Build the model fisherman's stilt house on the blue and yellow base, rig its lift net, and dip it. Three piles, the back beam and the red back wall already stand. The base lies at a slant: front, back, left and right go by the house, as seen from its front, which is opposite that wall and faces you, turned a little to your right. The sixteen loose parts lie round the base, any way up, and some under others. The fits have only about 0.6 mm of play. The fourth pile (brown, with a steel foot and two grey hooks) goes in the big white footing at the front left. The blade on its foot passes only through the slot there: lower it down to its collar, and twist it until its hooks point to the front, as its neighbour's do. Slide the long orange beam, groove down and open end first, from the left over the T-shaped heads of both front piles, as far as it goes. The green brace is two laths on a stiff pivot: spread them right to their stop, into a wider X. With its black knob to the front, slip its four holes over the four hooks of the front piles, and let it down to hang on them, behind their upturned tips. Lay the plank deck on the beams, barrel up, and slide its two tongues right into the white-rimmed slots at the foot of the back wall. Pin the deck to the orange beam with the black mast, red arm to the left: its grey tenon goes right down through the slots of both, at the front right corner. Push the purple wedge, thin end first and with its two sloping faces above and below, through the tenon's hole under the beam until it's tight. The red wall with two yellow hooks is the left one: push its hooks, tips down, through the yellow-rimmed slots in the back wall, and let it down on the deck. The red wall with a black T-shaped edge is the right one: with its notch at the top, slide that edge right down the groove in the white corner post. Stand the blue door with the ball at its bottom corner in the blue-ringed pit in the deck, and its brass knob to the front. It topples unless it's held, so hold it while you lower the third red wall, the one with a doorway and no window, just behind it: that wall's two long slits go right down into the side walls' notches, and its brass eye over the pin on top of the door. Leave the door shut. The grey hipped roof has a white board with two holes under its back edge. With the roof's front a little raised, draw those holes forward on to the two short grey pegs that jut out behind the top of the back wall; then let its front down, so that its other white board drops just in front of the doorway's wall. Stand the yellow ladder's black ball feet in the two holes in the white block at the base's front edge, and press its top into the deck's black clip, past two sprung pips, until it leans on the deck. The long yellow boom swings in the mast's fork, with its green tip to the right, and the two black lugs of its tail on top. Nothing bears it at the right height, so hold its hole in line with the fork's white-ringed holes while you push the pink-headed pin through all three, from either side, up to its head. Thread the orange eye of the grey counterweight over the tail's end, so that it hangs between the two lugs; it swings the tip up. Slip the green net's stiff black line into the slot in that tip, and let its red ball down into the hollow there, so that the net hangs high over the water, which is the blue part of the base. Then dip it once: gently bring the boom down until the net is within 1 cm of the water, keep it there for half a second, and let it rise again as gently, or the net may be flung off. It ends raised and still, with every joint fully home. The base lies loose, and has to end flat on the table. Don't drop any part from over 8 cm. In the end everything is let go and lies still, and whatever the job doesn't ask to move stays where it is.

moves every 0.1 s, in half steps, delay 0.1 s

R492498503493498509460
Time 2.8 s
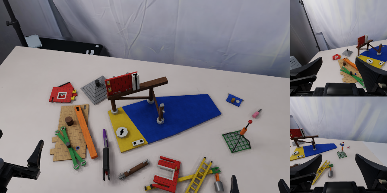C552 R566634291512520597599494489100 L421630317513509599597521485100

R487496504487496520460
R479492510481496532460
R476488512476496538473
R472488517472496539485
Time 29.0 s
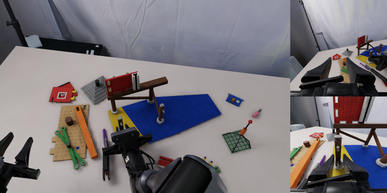C552 R480672347468528591594500533025 L421630317513509599597521485041

R507476479 L503502504491500493500
R505474481505500503500 L503500504491500493500
R501474482505500505500 L505500503491500493500
R503474483505502505500 L504500501490500491500
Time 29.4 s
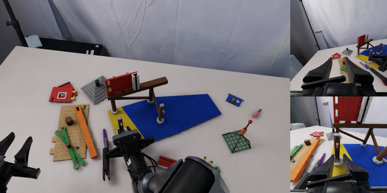C552 R481671345468529590594498534025 L421630317513512598597520485039

R503474483505502505500 L504500501490502491500
R504474485505500505500 L504500501493502493500
R500476490505500505500 L502500502495502495500
R499478494505500505500
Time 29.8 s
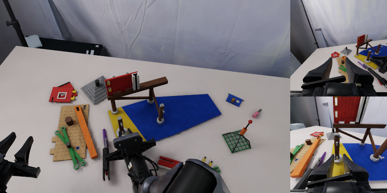C552 R482671342469528591594498533025 L422630317514516598597515484039

R496478499505500505500
R498478498505500505500
R496478499505500505500
R496478499505500505500
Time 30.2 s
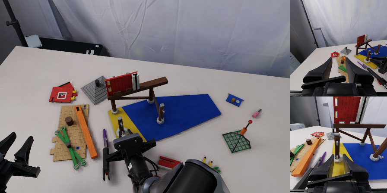C552 R482670342469528591594498533025 L422630317514516598598514483039

R498482500
R500490500
hold
hold
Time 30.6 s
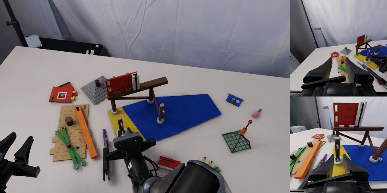C552 R482668342468526591594500533025 L422630317514517598598514483039

hold
hold
R503482481497500507484 L505504507485498494500
R508464464492500513484 L510508512471498487500
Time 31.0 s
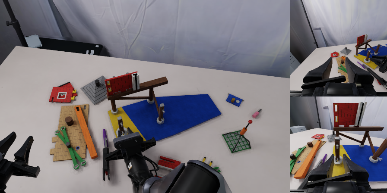C552 R482667342468526591594500533022 L422630318514518597598514483039

R505442467486498525491 L513510516462496480500
R503432479479498532500 L513514516458494479500
R499430494474498537500 L515520518456492479500
R499430504472496537500 L517522519456492481500
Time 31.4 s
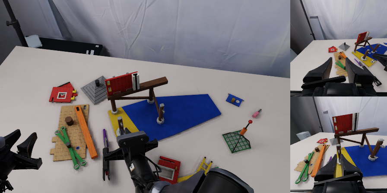C552 R483658337465526590594513532009 L423631320514533593599504484039

R504432513469496535500 L520526521457490483500
R507432519469496534500 L522526521455488483500
R515430528467496532500 L524528522455486485500
R520428535466498528500 L526530522457484487500
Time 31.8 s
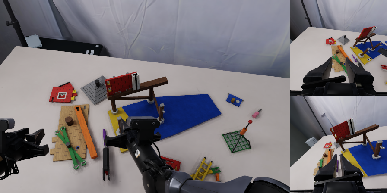C552 R484645339458533585587542527009 L426636324513557581599491491039

R517452528475498518500 L518522513470488491500
R528464532475500510500 L516522513473488494500
R543472539473502507500 L519524515473486496500
R545472541472504505500 L519524515473486496500
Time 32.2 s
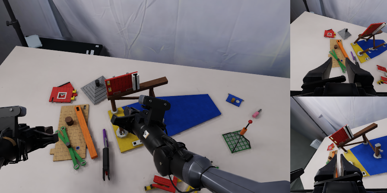C552 R488637343455539580581555519009 L429639327511570571599485499039

R556482543472506501500 L521526515473484498500
R562494546471508495500 L521530517474486500500
R569502547471510495500 L523530516474484500500
R575510546472512492500 L525534516474484500500
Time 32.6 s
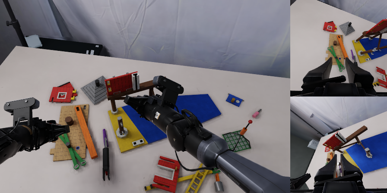C552 R498633351458552575580559504009 L434645330506581558598484511039

R574522544470512493500 L527536516474482502500
R574530544470512491500 L529538515474482502500
R578536542470514489500 L533542515474480504500
R580540539471514487500 L535548513474480504500
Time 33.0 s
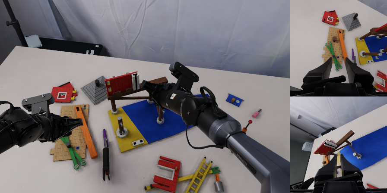C552 R510635358465563569581558488009 L439652334500590544597488523039

R581542537471516487500 L536552510474478504500
R581546535471516487500 L538558510479478506500
R583548535472516488500 L540562510479480508500
R584550533472516488500 L542566509481480507500
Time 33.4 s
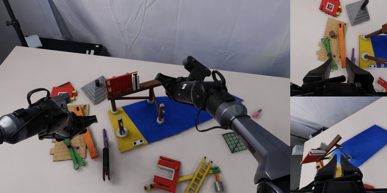C552 R520639363473573563582552474009 L445659336494594533594494533039

R584554529472516488500 L524560510487486506500
R584556527472518488500 L510554509493490505500
R583558525472518488500 L500548510496494503500
R560542516480512489500 L499530508
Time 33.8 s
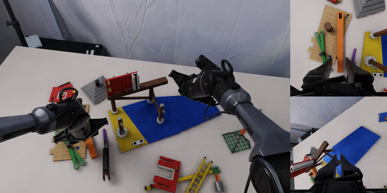C552 R534648368483583553580543458009 L450672338487597523591502542039

R559546513478510489500 L501514506
R563554512478512489500 L498504502
R574564516474516490500 L496502501
R560552510478512491500 L496500501
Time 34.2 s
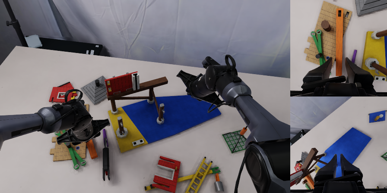C552 R542655371490589545578535448009 L450674339487597522590502543039

R558556507479512493500 L496500501
R558562507479510493500 L496500499
R564572508476512492500
R560578504476512492500 L498502498
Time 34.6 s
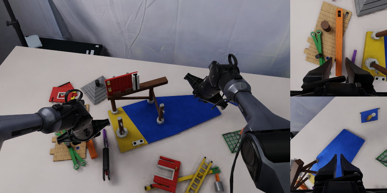C552 R550664372495593536575528440009 L450674339488597523590502543039

R549572502481510493500 L498500498
R535554500485506494500
R524544498491504495500
R518538499495502497500
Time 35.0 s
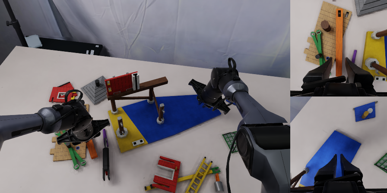C552 R556674373498596528572521434009 L450675339487597523590502543039

R514528500
R514532498
R515536495495500497500
R513536496495500497500
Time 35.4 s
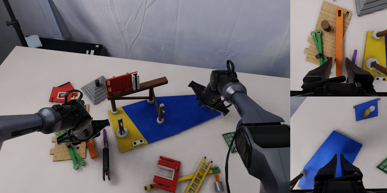C552 R556677373498596528572521434009 L450675339487597523590502543039

R513530496495500497500
R513528496495500497500
R513528496
R513532494495500497500
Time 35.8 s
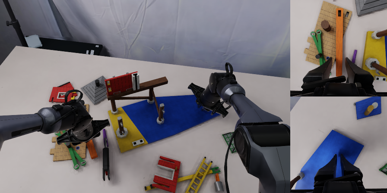C552 R556679374498596528572521434009 L450675339487597523590502543039

R513534494495500497500
R513528494495500497500
R513520494
R513520494493500497500
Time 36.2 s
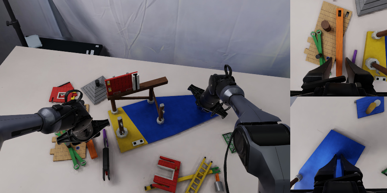C552 R556681374498596529572521434009 L450675339487597523590502543039

R513520492493500497500
R513520492493500497500
R513520492493500497500
R511520492493500497500
R511518492493500497500
R511518492
R509516490
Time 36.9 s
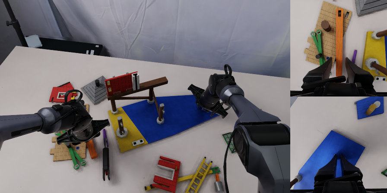C552 R557681374499596528572520434009 L450675339487597523590502543039

R507516491
R507516491
R507516491
R507514491
R507516491
R507516491
R507514491
R507516491
R507516491
R507516491 L499512504
R507516491 L497520509502498498500
R507516491 L496524511
R507516491 L497522509
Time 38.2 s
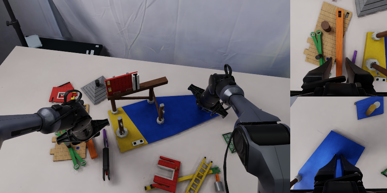C552 R557681374499596528572520434009 L450675339488596523590501543039

R507514491 L499522504
R507516491 L499524504
R507516491 L499526504
R507516491 L499528504
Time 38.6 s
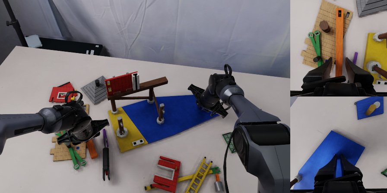C552 R557681374499596528572520434009 L450677340489596524590500543039

R507516493 L499526504
R507514491 L498520502
R507516491 L498516500
R507516491 L500512500
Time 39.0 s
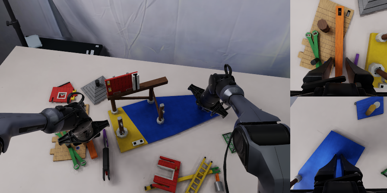C552 R557681374499596528572520434009 L449680341489596524590500543039

R507516491 L500510500
R507514493 L500510498
R507514491 L500510500
R507514491 L500508500
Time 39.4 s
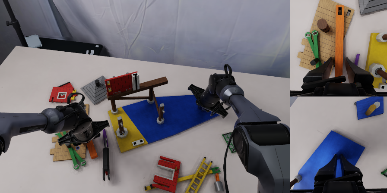C552 R557681374499596528572520434009 L449680341488596524590500543039

R507514491 L500506500
R507514491
R507514491
R507514491
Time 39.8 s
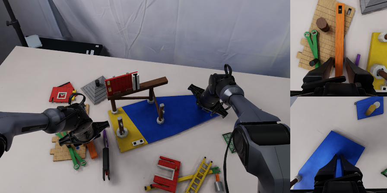C552 R557681374499596528572520434009 L449681341488596523590500543039

R507514493
R507514491
R507514491 L500500500500500500462
R507514491 L500500500500500500462
R507514491 L500500500500500500477
R507514491 L500500500500500500480
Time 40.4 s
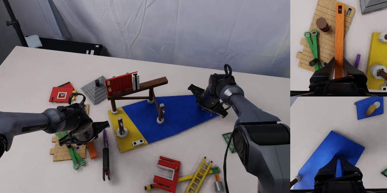C552 R557681374499596528572520434009 L449681341488597523590500544022

R507514491 L500500500500500500480
R507514491 L500500500500500500480
R507514491
R507514491
R507514491
R507514491
R507514491
R507514491
R507514491
R507514491
R507514493
R507514491
R507514491
R507514491
R507514491
R507514491 L500470498
R507514491 L502442500
R507514491 L496432499500508500490
R507514491 L492430499498518500490
R507514491 L484442499494530501490
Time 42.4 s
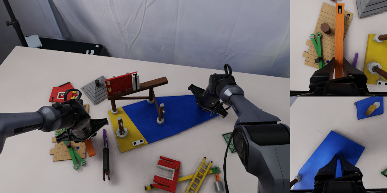C552 R557681374499596528572520434009 L448675341488596523591501542022

R507514491 L481450497492540501490
R505514491 L481456495490546502490
R507514493 L483458493492548501490
R507514491 L484460490492548499490
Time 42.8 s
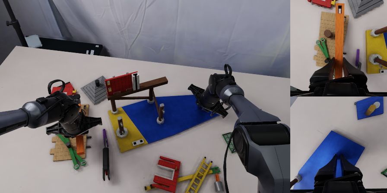C552 R557681374499596528572520434009 L444669340491597520597505522022

R505514491 L486462490494548499490
R507514491 L488464488493548497490
R507514491 L490466488495550497490
R507514491 L490468488495550497490
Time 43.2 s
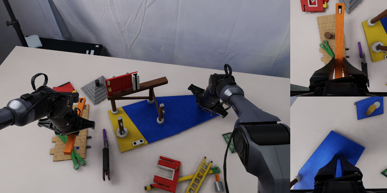C552 R557681374499596528572520434009 L441665338495598517600506496022

R507514491 L492470487497550496490
R507514491 L493472485497548494490
R507514491 L495472485497548494490
R507514491 L495474483499550494490
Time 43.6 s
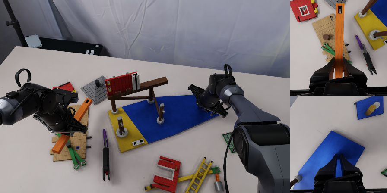C552 R557681374499596528572520434009 L439662337501599515595504470022

R507514491 L495474483499550494490
R507514491 L497474484501550492490
R507514491 L499476484501550492490
R505514491 L501476484503550491490
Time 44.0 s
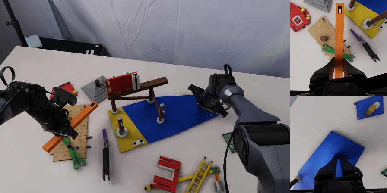C552 R557681374499596528572520434009 L437659335507599513584501446022

R505514491 L503476483505550491490
R507514491 L503476483505548491490
R507514491 L505478483507548491490
R507514491 L505480483507550491490
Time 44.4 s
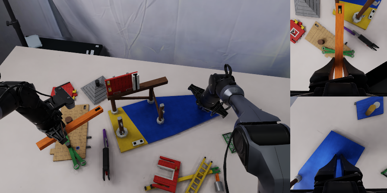C552 R557681374499596528572520434009 L436657333513598511567500426022

R507514491 L507480483507550491490
R507514491 L510482484507546491490
R507514493 L514484486507542491490
R507514491 L520492489505530491490
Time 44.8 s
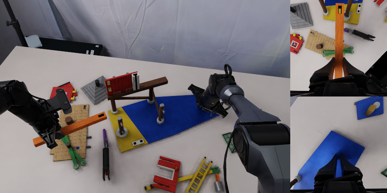C552 R557681374499596528572520434009 L436655331520598511546500411022

R507514491 L525498492503518493490
R505514491 L526500496501508494490
R507514491 L526502498499506494490
R507514491 L528504499499506494490
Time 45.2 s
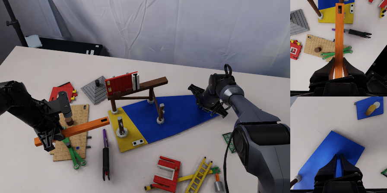C552 R557681374499596528572520434009 L437655330522597509537500407022

R507514491 L524504500501504494490
R505514491 L518502501
R507514491 L512498502502504498490
R507514491 L512496502
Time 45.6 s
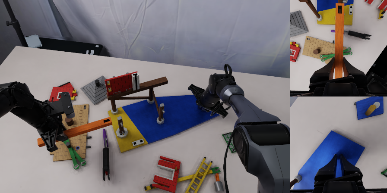C552 R557681374499596528572520434009 L439656330523597509537500407022

R507514491 L513496504502504500490
R507514491 L511496506
R507514491 L509494507
R505514491 L509494507
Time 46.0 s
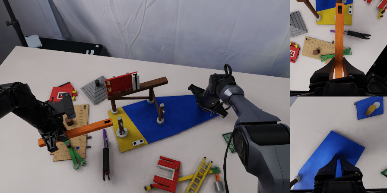C552 R557681374499596528572520434009 L440657330523597508536499407022

R505514491 L509492507
R507514491 L510492509
R507514491 L510492509
R507514491 L507494505
R507514491 L505496503
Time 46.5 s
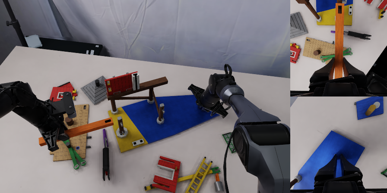C552 R557681374499596528572520434009 L440656331523597509535500406022

R507514491 L504498501
R507514491 L502498502
R507514491
R507514491
R507514491
R507514491
R505514491
R507514491 L508498501502498498490
R507514491 L516498501501498496490
R505514491 L521498503
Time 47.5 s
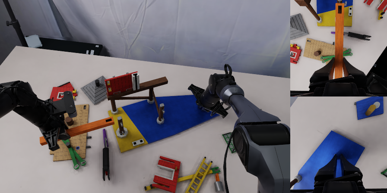C552 R557681374499596528572520434009 L441656331524597509535501406022

R507514491 L523498502499498496490
R507514491 L514500502
R507514491 L508500501
R505514491
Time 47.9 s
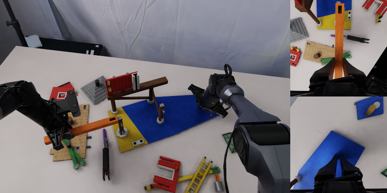C552 R557681374499596528572520434009 L444656332526596510535500406022

R507514491 L500500502
R507514491 L499500504502498502490
R505514491 L499500504
R505514491 L499500504
R507514491 L501500504
R507514491 L505500505
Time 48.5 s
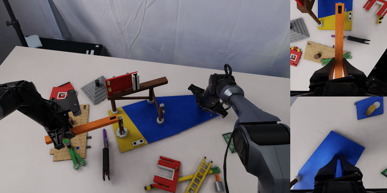C552 R557681374499596528572520434009 L444655332526596511536501407022

R505514491 L507502505
R505514491 L507502505
R507514491 L507502503
R507514491 L507502503
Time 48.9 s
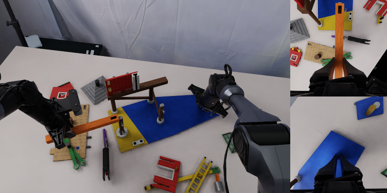C552 R557681374499596528572520434009 L445656333525596511536501407022

R507514491 L507500503
R507514491 L503498504
R507514491
R505514491
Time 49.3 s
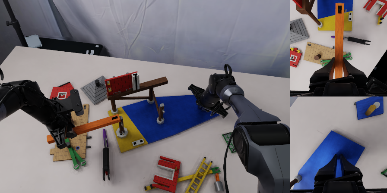C552 R557681374499596528572520434009 L446656333525596510536501407022

R505514491
R507514491
R507514491
R507514491
R505514491
R507514491
R507514491
R505514491 L500500500502500498490
R505514491
R507514491 L504500499504500499490
R505514491 L508500499
R505514491 L512500500
R507514491 L512500500500500498490
R507514491 L508502501497500496490
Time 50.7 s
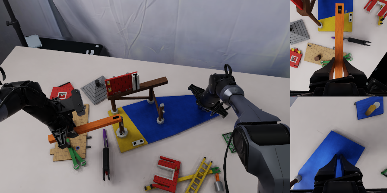C552 R557681374499596528572520434009 L447656333525596511536502407022

R505514491 L505500505495498497490
R507514491 L507500505500500498490
R507514491 L509498507
R507514491 L509498505504500499490
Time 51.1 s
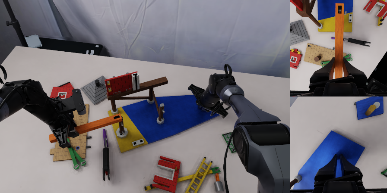C552 R557681374499596528572520434009 L447656334525596511535501406022

R507514491 L511498504
R505514491 L515498504
R505514491 L517498503500498498490
R507514491 L519498503497498496490
